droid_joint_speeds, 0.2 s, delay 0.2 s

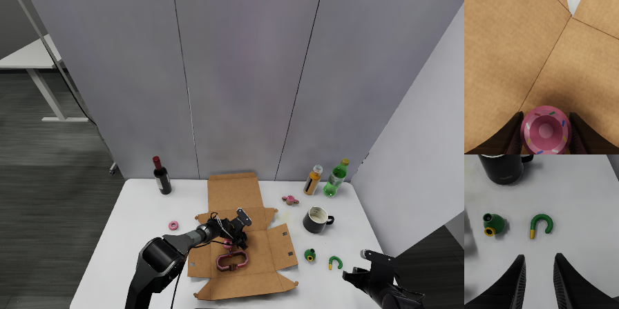R joints -12 40 -35 -1 51 1, 190 -357 215, 61 -12 -78, -24 -97 -3, 21. L joints -36 122 -76 -26 22 42, 380 -3 33, 28 -42 -86, -81 -58 1, 35. Camera -46 32 945, 71 2 -71, 3 -100 1

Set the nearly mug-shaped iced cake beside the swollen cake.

[0.00, 0.00, 0.00, 0.00, 0.00, 0.00, 0.79, 0.01, -0.07, 0.18, -0.08, -0.20, -0.01, 0.71]
